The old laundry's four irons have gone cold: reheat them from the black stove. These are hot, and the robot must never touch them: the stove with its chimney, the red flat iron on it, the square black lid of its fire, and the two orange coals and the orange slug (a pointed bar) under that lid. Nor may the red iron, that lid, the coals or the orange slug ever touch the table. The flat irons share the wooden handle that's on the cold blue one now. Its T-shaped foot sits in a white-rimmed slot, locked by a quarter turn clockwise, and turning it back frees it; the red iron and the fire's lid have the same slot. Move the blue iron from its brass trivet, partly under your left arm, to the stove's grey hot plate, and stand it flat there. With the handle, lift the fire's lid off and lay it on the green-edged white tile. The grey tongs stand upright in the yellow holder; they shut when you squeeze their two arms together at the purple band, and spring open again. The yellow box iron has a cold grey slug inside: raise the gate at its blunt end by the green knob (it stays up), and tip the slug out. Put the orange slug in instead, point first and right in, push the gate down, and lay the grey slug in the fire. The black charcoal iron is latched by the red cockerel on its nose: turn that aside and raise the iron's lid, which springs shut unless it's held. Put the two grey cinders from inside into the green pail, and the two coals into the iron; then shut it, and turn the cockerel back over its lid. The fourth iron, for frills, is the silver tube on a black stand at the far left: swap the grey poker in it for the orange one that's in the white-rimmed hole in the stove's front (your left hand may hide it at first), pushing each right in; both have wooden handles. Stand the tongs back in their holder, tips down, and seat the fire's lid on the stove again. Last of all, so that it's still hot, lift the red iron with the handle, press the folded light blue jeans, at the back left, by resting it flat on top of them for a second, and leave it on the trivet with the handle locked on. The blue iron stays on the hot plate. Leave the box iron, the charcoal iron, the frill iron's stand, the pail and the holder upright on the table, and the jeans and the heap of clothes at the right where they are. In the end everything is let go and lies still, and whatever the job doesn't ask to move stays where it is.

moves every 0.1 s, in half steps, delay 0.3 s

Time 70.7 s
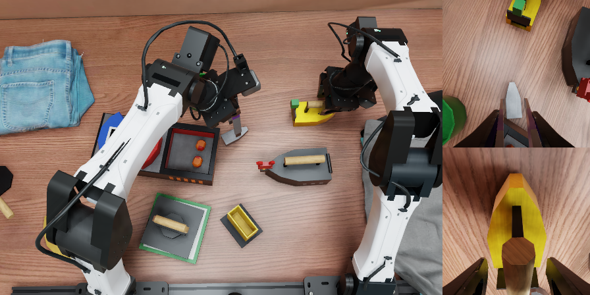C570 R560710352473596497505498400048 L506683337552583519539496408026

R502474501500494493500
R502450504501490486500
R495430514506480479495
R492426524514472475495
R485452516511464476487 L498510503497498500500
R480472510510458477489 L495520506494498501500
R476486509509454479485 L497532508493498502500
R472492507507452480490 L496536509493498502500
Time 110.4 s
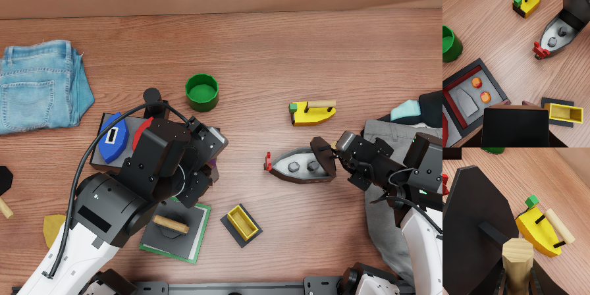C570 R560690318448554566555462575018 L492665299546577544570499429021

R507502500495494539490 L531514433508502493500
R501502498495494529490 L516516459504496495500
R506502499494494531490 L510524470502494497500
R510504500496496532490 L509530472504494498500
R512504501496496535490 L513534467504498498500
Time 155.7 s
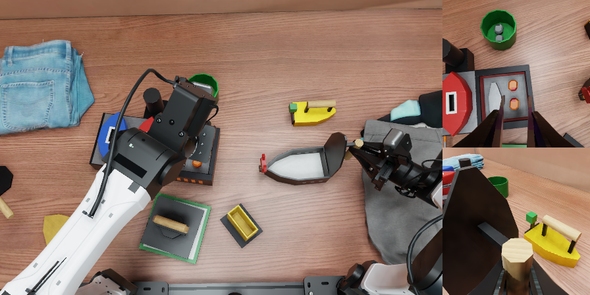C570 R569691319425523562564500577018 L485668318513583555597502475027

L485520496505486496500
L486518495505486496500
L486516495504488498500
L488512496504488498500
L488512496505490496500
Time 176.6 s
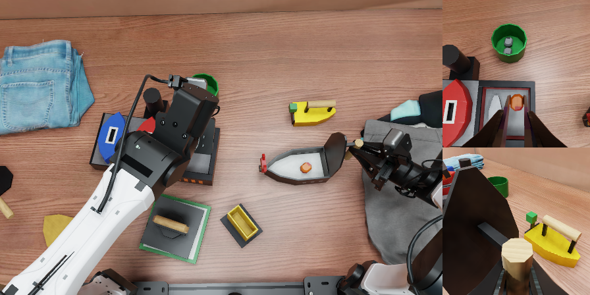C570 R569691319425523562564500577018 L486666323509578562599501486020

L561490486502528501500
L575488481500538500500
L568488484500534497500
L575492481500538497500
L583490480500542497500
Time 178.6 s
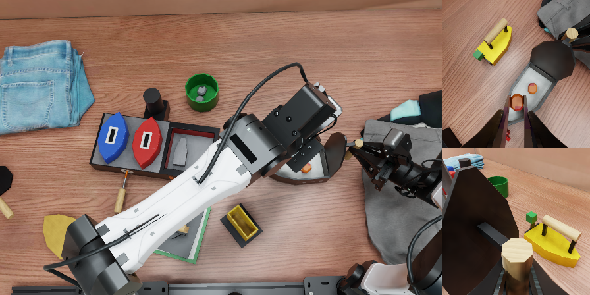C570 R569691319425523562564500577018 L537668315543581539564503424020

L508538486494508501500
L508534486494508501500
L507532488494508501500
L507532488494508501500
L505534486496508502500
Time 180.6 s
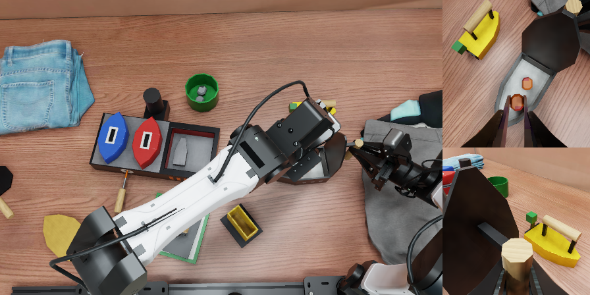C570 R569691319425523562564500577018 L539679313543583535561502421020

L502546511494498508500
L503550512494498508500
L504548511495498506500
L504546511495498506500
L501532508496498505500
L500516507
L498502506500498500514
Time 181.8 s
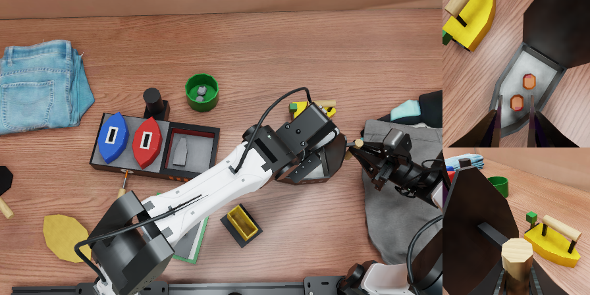C570 R569691319425523562564500577018 L541690314538587531561502420027

hold
L500496503
hold
L497474500504500495500
L496452499506500492500
L489420494510500487500
L484388491515500481500
L480356487519500475500
L476346485522500471500
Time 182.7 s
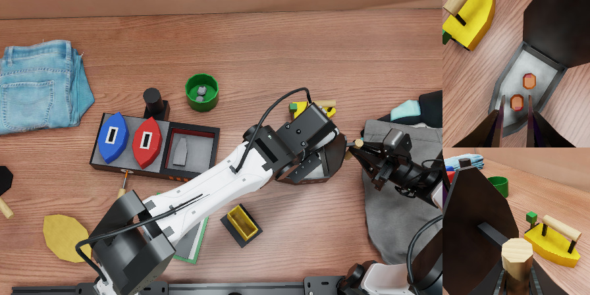C570 R569691319425523562564500577018 L540690314537588531561502420027

L476362479512500484500
L478380476504500495500
L472414464
L461442453508500493500
L450470444506498495500
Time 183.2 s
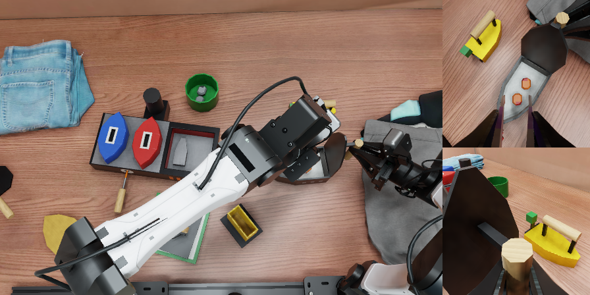C570 R569691319425523562564500577018 L536668310544582536561502421027

L441482435504498495500
L440490434504496495500
L442492441504494495500
L440490440505494494500
L439492438505494494500
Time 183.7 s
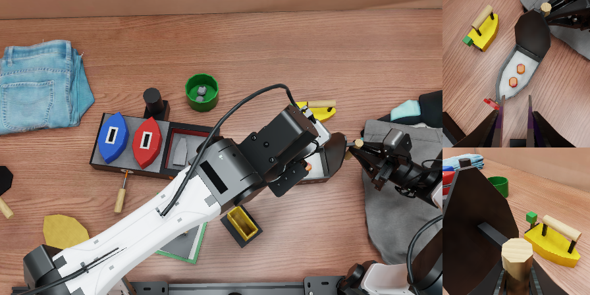C570 R569691319425523562564500577018 L529663301546581536559502419027

L441494442506492495500
L441496442506492495500
L438502443505492496500
L437504444502492497500
L455500466501490498500
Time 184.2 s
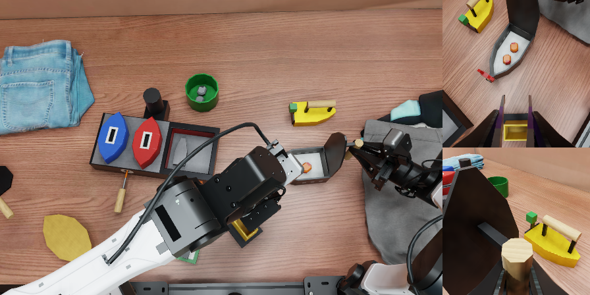C570 R569691319425523562564500577018 L518663288548579537559502419027

L464512478501490498500
L467526480503492500500
L467530477503494500500
L477512487505494496500
L485510496504492495500
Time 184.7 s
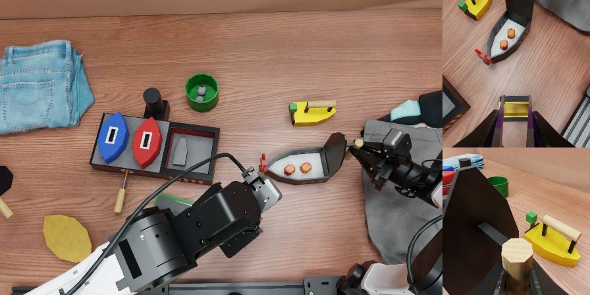C570 R569691319425523562564500577018 L510664279549579538560502420027

L490516500502492497500
L490520500504494498500
L490518500504494498500
L490514500504496498500
L490514500502496497500
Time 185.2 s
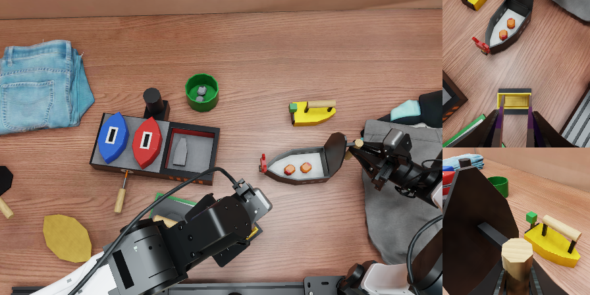C570 R569691319425523562564500577018 L507669277548579538560502420027

L490514500502496497500
L490510500502496497500
L490504500504496498500
L492500501504496498500
L492498501502496497500
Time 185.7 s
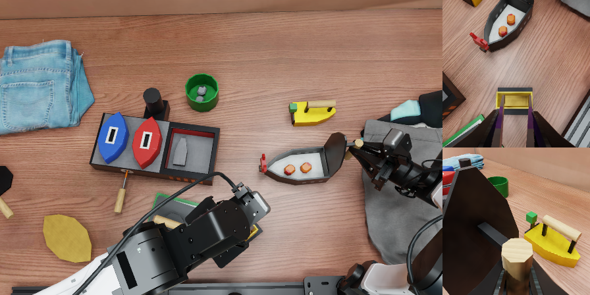C570 R569691319425523562564500577018 L507673276548579539560502420027

L492498501502496497500
L492498501502496497500
L493498502
L496500502
hold
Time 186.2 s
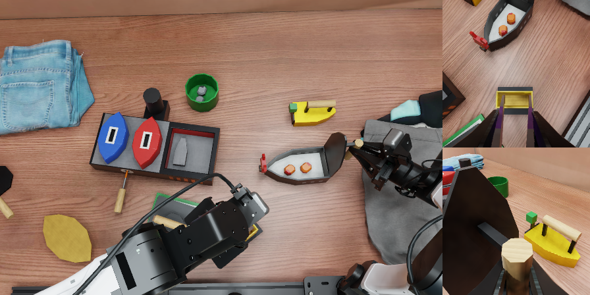C570 R569691319425523562564500577018 L507673276549578539561502420027

hold
hold
hold
L502504504500498503500
L501510508499496504500
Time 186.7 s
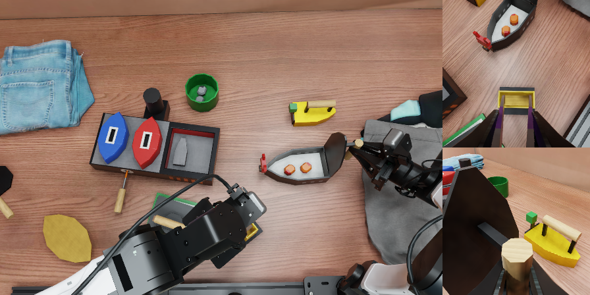C570 R569691319425523562564500577018 L506673277549577541562502422027

L506518509498498506500
L508524509496498509500
L508528509494498511500
L507526508496498509500
L507518508497498508500
L507518508498498506500
L507520508497500508500
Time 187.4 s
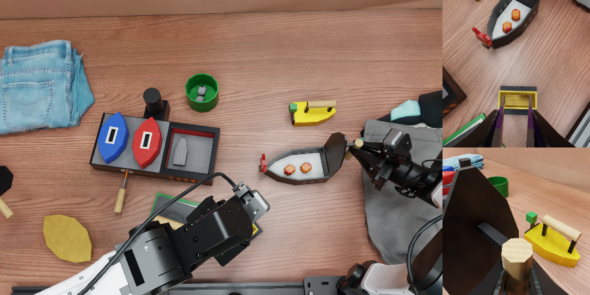C570 R569691319425523562564500577018 L507676278545580540563504422027

L507520508497500508500
L504518505498500506500
L504510505
L500508503
L500508503
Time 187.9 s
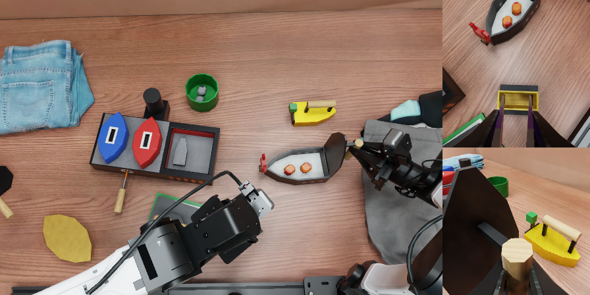C570 R569691319425523562564500577018 L508679279542582539563504422027

L500508503
L499508504
L500506503
L499504502
hold
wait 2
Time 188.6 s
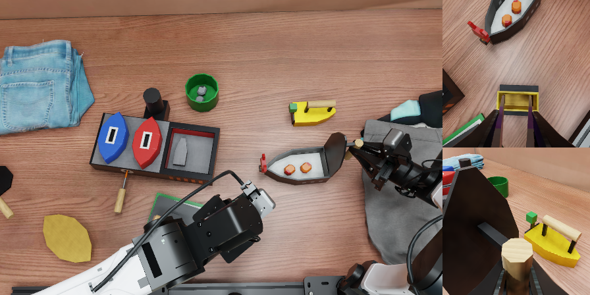C570 R569691319425523562564500577018 L509680279542582539563505422027

L506518502496500505500
L511534506494500511500
L515548506492500514500
L515548506492500514500
L514542505493500512500
L514538505494500511500
L509520504
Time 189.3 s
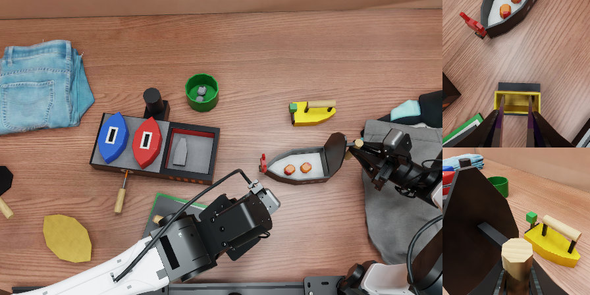C570 R569691319425523562564500577018 L510686280536586536563506422027

L506506502
L503498500500500500525
L503498500500500500525
L503498500500502500513
hold
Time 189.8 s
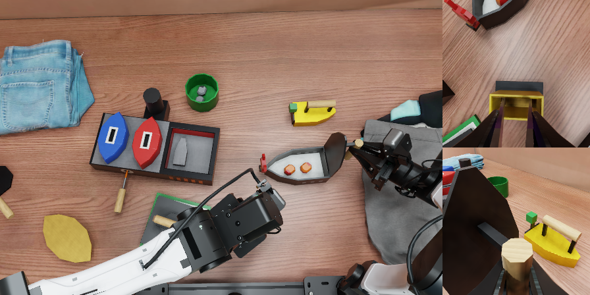C570 R569691319425523562564500577018 L512692281531589534562508422033

L503498500
L503498500
L485490486
L466482472
L442472464
L431466458501498496500
L439474464
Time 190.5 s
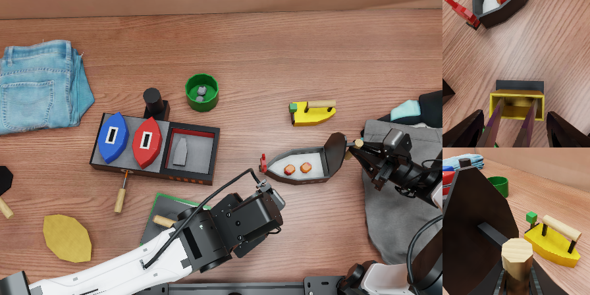C570 R569691319425523562564500577018 L510692279530590533562508422052

L438484493500486497500
L431494521497474498500
L427498533497468498500
R494500498502500494490 L425498539497466498500
R488498499502500487490 L426500542495468496500
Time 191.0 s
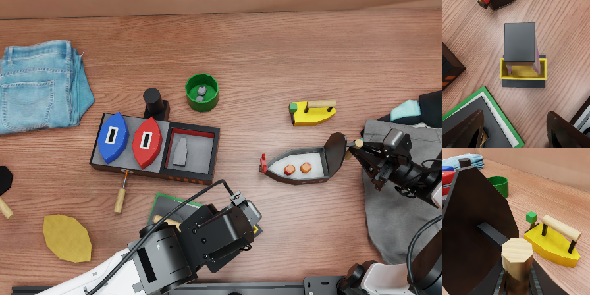C570 R569691319425523562564500577018 L499686275531589534563508423052

R485498496501500483490 L426502542495468496500
R476496495501500476490 L427502540494470498500
R474496495502500471490 L428502536494472498500
R472498494501500468490 L432500536494474495500
R472500494501500468490 L433498535494474495500
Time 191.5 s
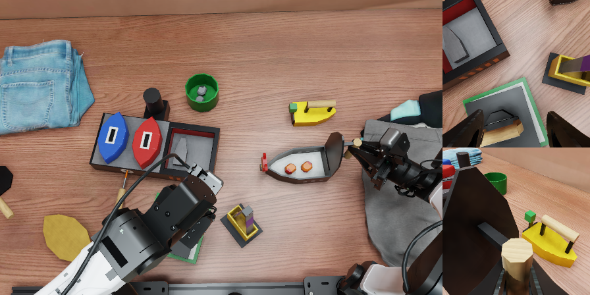C570 R568690319427527563564494577018 L484684286522588542582507443052

R472500494501500468490 L435496536495474494500
R473502492500500470490 L439494537496476495500
R473504492501502468490 L437490537498474493500
R473506492501502468490 L435482539500474493500
R475506493502502471490 L439478537502476494500
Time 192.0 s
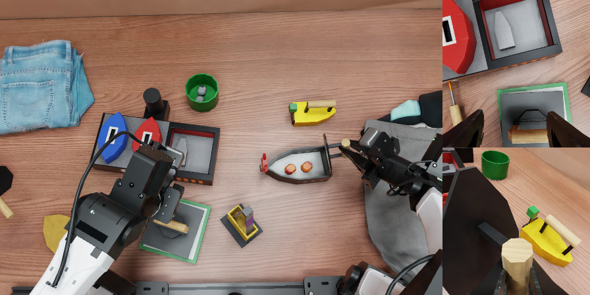C570 R563690319435543563559476577018 L466685296511590542594505466052

R478508496501504468490 L437480530502476494500
R478510496503504467490 L429482527502474494500
R481510495501504468490 L432482524503474492500
R482512497501506468490 L432482516505474494500
R484514498503506467490 L429482511505474494500
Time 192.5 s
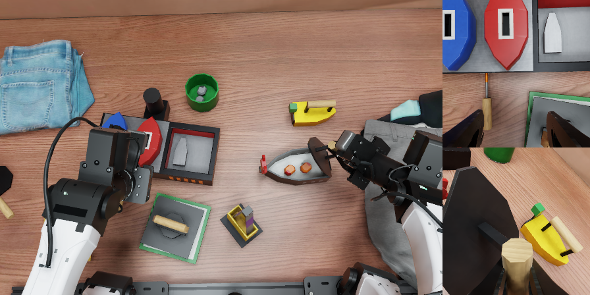C570 R557690318445555563551462577018 L450685302502591541599503488052

R485514496503506467490 L427480510505474496500
R490516497503506467490 L426480504505476496500
R491518498501508466490 L423482499505476496500
R491518498502508464490 L421484495505476496500
R500516497502510474490 L450484500505486496500
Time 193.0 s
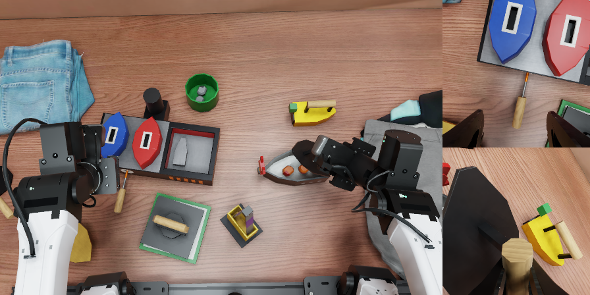C570 R552691317456563564541451577018 L435685303495591540600502508052

R502516497502510474490 L451484498507486498500
R501518498502510471490 L438482496507482498500
R498522499504508465490 L420482492507476498500
R506518499502510474490 L444482500507486498500
R507520500502510471490 L444482500507486500500
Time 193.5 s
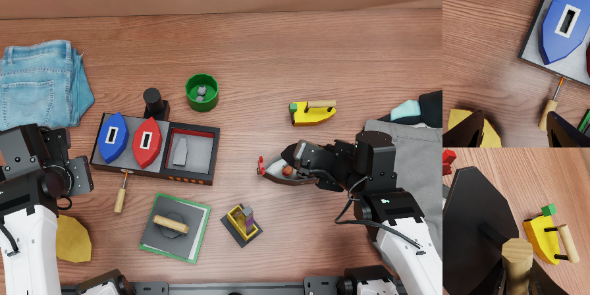C570 R548693317467569565531443576018 L421685301488592538597502525052

R506522502504510468490 L434482500507482500500
R502526501503508462490 L418482496507476500500
R509520502502510471490 L443484499507484500500
R510522503502510471490 L441482498507484500500
R509524502504510468490 L432482496507480500500
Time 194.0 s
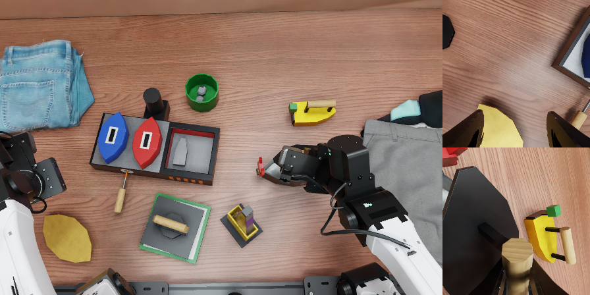C570 R544696316481572566519436575018 L404685298482592535590502543052

R506526502503510462490 L415482493507474500500
R513522502502510471490 L440484497507482500500
R515520504502512474490 L440484497507482500500
R513518502503510477490 L437482497507482500500
R513520502502510474490 L432484496507480500500
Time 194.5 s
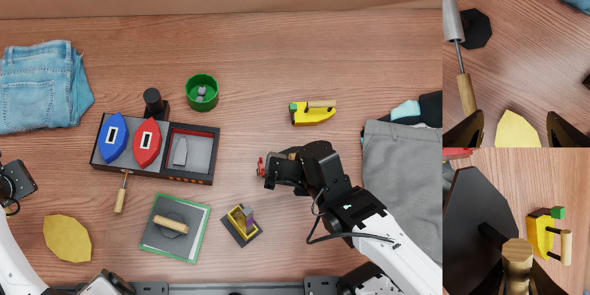C570 R542699316491573568508433573018 L392685295477592532584502555052

R513518502503510477490 L442486496506482502500
R516516502502510481490 L456484499508486503500
R516514502501510483490 L466490499508488503500
R516514502501510483490 L470498500506488502500
R516514502501510483490 L476502499504490501500
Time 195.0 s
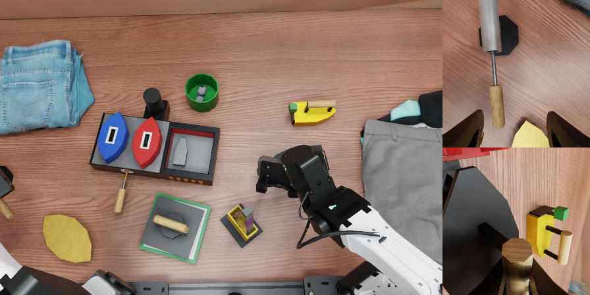C570 R540701316500572569499431572018 L381685294474592529577502564052

R516512502501510486490 L480506497504490498500
R514512501501510486490 L481506495504490501500
R514512501501510486490 L481508495504490501500
R514512501501510486490 L485512494502490497500
R516510502501510488490 L490518490501490496500
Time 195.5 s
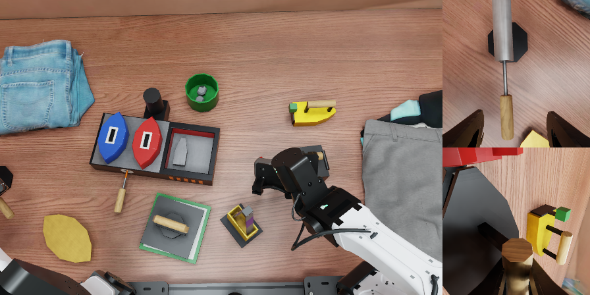C570 R540702316505571570495430572018 L377686294472591530575502566052

R517508501500508490490 L494514491501492496500
R517506501500508493490 L499508492501492496500
R514506501500508493490 L499508492501494496500
R514506501500508493490 L499508492501494496500
R514506501500506493490 L499508492501494496500
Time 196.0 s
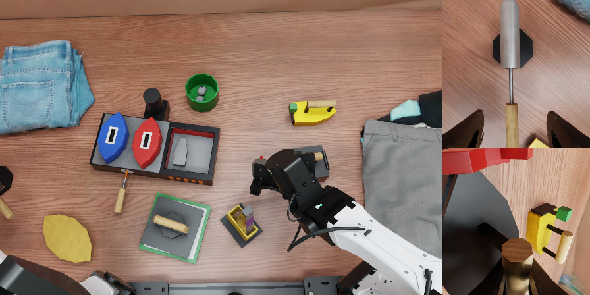C570 R540703316508571570493430571018 L375687294470591530574502567052

R510504500499504494490 L502508494501494496500
R508502499 L502506497
R506502499 L503504500
hold
hold
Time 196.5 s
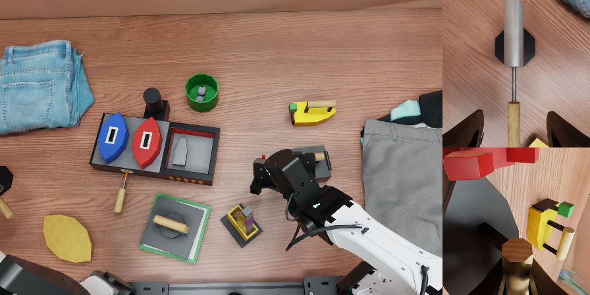C570 R541704316511570570493430571018 L374688293471591529572501569052

hold
R502500501500500500540
R502500501500500500540
R499498502502500501528
R496494502
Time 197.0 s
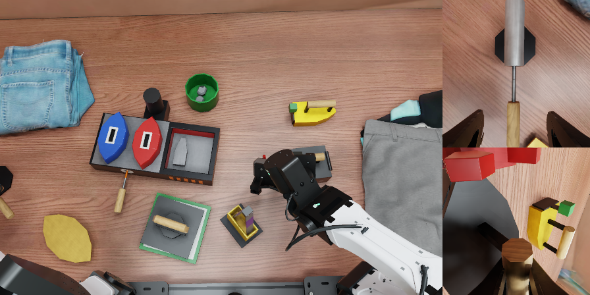C570 R541704315513571569492431572028 L374688293471591529571501570052

R496494502
R496494502
R496496502
R493494502494498505500
R490494500484498505500
R482490501470496510500
R468484509464494515500
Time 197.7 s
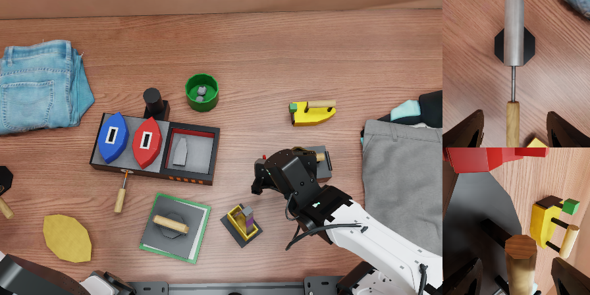C570 R542704315513571569493431572056 L374688293471591529571500570052

R462486507458494519505
R455488503456492522505
R454490501456492522505
R452490501455490523500
R453492499455490523500
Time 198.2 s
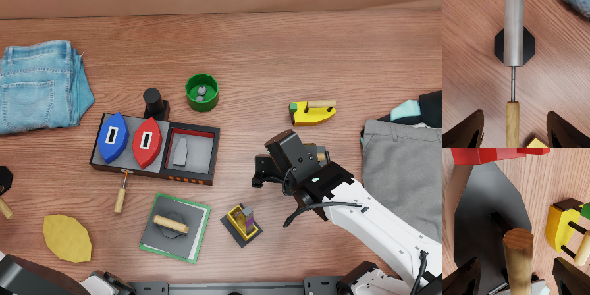C570 R541703314512587547494453588061 L374688293471591529571500570052

R453492499455488523500
R451492498455488523500 L502524494
R451492498456488522500 L504546488
R460494500471490518500 L503538490
R451498498479490517505 L502528491500498503495
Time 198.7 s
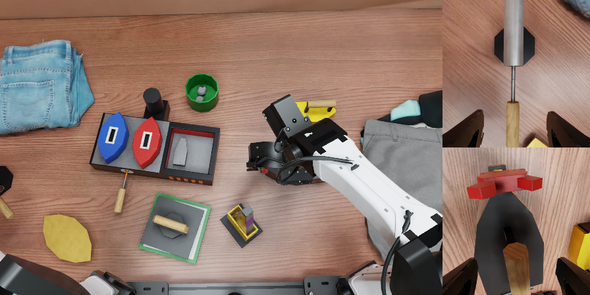C570 R537702314505598520497480598063 L375688293471591529571500570052

R446500494485492514505 L497522498504500505495
R444504495486492512500 L499524494
R446504492487492510500 L499518494500498503500
R457510490490494507500 L497512498502500504493
R468512493492498507500 L494510501501500506493
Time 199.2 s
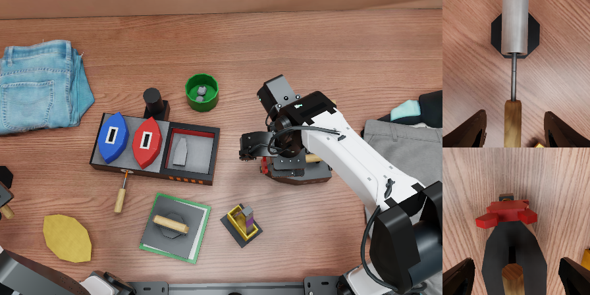C570 R530702314498600503494497600068 L376699291472592529571499571047

R476516495494498505500 L494510501
R479518494495498506500 L494510501
R478520493495498506500 L496512499
R481524488492498504500 L496514499
R486526482490498503500 L494508501
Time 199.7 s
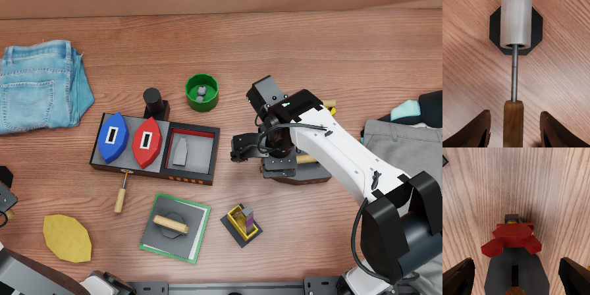C570 R526703314496600501493499600068 L376702291471591529570500571041

R489522482492498501500 L494504501
R490518480492498501500 L494498501
R490516480492498501500 L494498501
R492516481492498501500 L494496501
R493516482492498501500 L494496501
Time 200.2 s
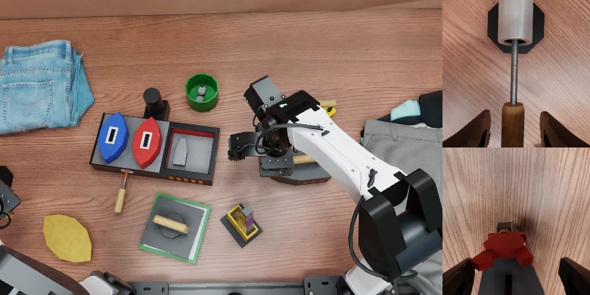C570 R525704315495600502493498600068 L377704290472591529570500571041

R492514487493498502500 L494498501
R494510491493498502500 L496498499
R496504495
hold
hold
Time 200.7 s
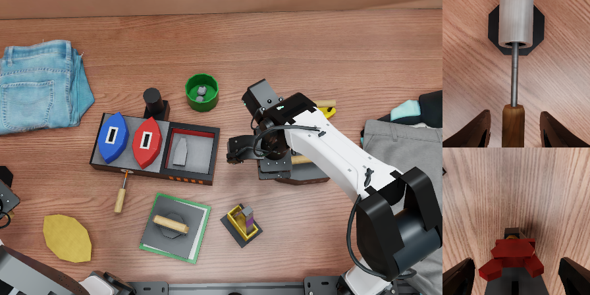C570 R524706313495600499493500600068 L376704291471591529570500571041

hold
hold
R500498500501498498495 L500500500500500500495
R500498500503498500495 L498498499500498500495
R500498500503498500492 L498500499500498500492
R500498500501500498492 L498498499500498500492
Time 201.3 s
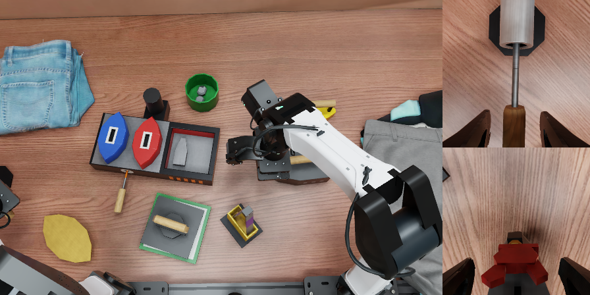C570 R523707313494600498493502600066 L376704291471591529570500571039

R503498500501500498492 L500500500500500500492
R502498501501500498492 L500500500500500500492
R502498501501500498492 L500498500500500500492
R502498501501500498492 L500498500500500500492
R502498501503500500492 L500498500500500500492
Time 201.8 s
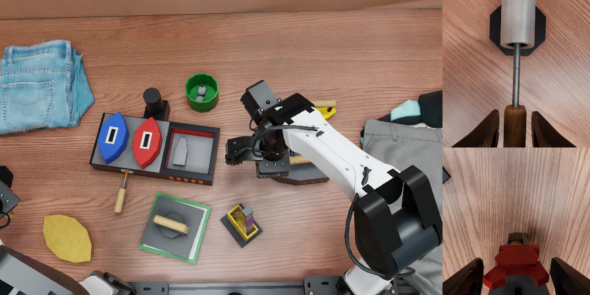C570 R523707313494600498492502600051 L376704291470591529570500571024

R502498501502500501492 L500498500500500500492
R503498500500500500493 L500500500500500500493
R503498500500500500495 L500498500501500498495
R502498501500500500495 L500498500501500498495
R502498501497542500506 L501500498500500500506
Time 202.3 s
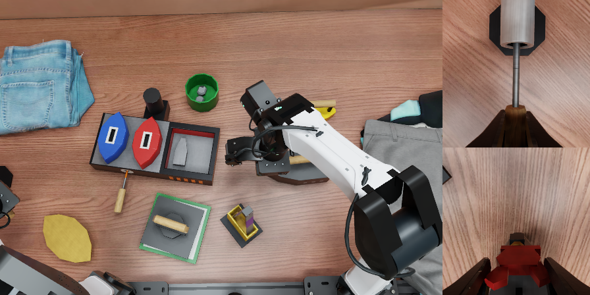C570 R523707312494600498492502600043 L376704291470591529570500571016

R500498503496584499500 L504500495
R502498501493618500500 L507500490
R500498500491638498500 L512500487
R501498498490646500500 L526500472
R501500498490650500500 L537500461
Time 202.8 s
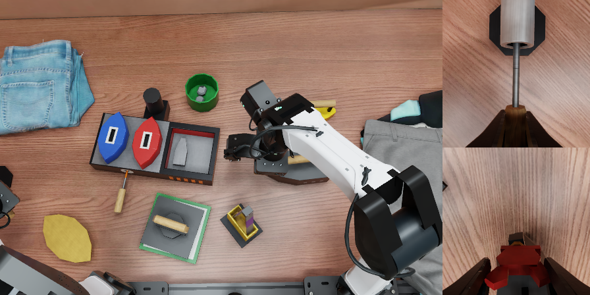C570 R523707313494600498512503599043 L376704291470591529570500571016

R502500497489652502500 L547500451
R502500494489652502500 L552500449
R499502494489632502500 L553500447
R498502493490610503500 L552500449
R498502493492574504500 L548500453
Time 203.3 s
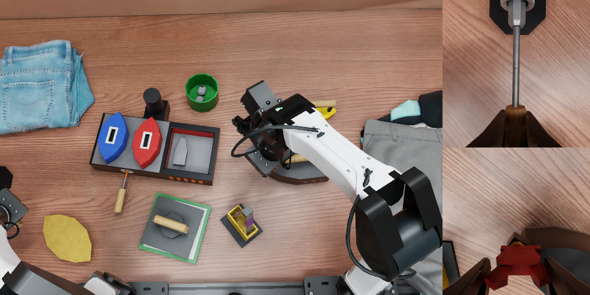C570 R523706313496600500587504549043 L383704283470591528570501572016

R498502493494546505500 L546498459
R496500495496526505517 L531500509503508502500
R496498495496514505517 L520502556506514502500
R497498498498510503510 L511506561504512501500
R496496499499506504500 L508508566502508497500
